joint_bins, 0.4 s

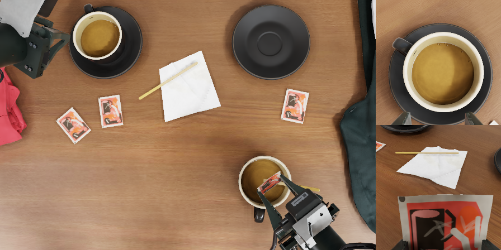R joints 38 41 5 14 0 0, 216 -74 131, 72 57 -39, 62 -78 0, 43. L joints 13 112 96 -50 24 41, 466 288 182, 47 -32 -82, -54 -84 2, 33. Camera 265 32 718, 10 7 -99, 1 -100 -6

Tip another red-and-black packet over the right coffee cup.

115 167 162 106 119 126 77 128 128 128 128 128 128 95
